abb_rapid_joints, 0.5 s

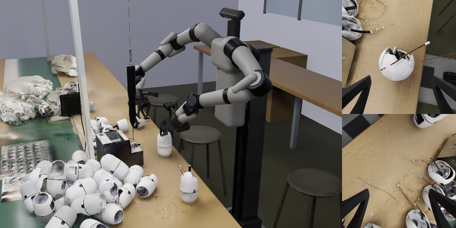R joints -37 69 -53 -94 -18 -44 -44, 378 -214 128, 0 54 -84, 66 63 41, 89. L joints -29 70 -60 -133 23 27 -24, 322 54 128, 14 -63 -77, -98 -20 -1, 89. Camera 930 1692 857, -33 -88 -34, -94 35 0
T_ROB_R: MoveAbsJ [-37.3,68.7,-53.0,-94.1,-18.0,-44.1,-43.5], vmax, fine, tool0;
T_ROB_R: g_MoveTo 88.7;
T_ROB_L: MoveAbsJ [-28.7,70.2,-60.5,-133.5,23.0,27.3,-24.1], vmax, fine, tool0;
T_ROB_L: g_MoveTo 88.9;

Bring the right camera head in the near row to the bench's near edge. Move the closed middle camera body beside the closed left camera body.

T_ROB_R: MoveAbsJ [-37.1,67.0,-48.4,-90.6,-30.3,-51.7,-40.5], vmax, fine, tool0;
T_ROB_R: g_MoveTo 89.9;
T_ROB_L: MoveAbsJ [-38.5,62.3,-64.8,-132.9,21.5,42.7,-27.9], vmax, fine, tool0;
T_ROB_L: g_MoveTo 89.6;
